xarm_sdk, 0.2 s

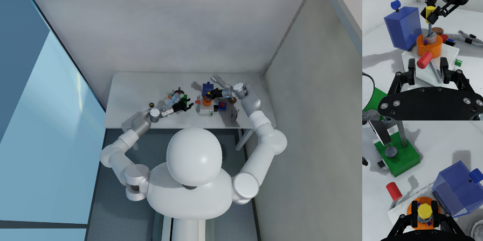R 641 -105 169, 37 64 -67, 86 -50 -1, 19. L 575 18 157, 54 -83 -14, -84 -55 1, 33. Camera -165 26 1303, 46 3 -89, 7 -100 0
right.set_servo_cartesian([641.3, -105.5, 168.9, -179.5, -47.7, 59.5])
right.set_gripper_position(227)
left.set_servo_cartesian([574.8, 17.9, 157.2, 177.2, -81.8, -53.9])
left.set_gripper_position(400)

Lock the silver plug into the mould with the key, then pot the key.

right.set_servo_cartesian([641.5, -105.7, 164.6, -179.6, -47.7, 59.5])
right.set_gripper_position(57)
left.set_servo_cartesian([574.8, 17.8, 157.1, 176.9, -81.8, -53.7])
left.set_gripper_position(387)
